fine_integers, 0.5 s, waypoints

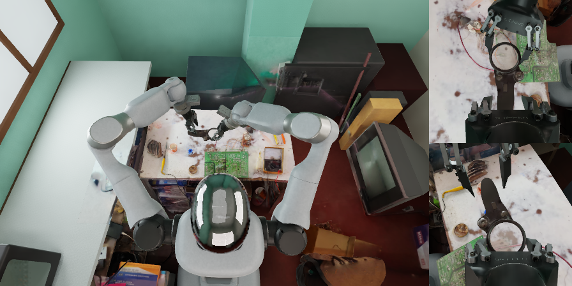R 538 36 206, 17 44 -88, 93 -37 0, 72. L 540 126 250, -2 -26 -97, -100 4 1, 56. Camera -138 6 1298, 50 2 -87, 3 -100 -1
53794,3597,20645,-23268,-15741,-5776,7173,53964,12598,24986,20368,-21177,2605,5608

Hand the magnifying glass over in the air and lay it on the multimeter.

53796,3622,20661,-23275,-15756,-5762,5604,54251,15246,28267,20492,-21227,2617,5594
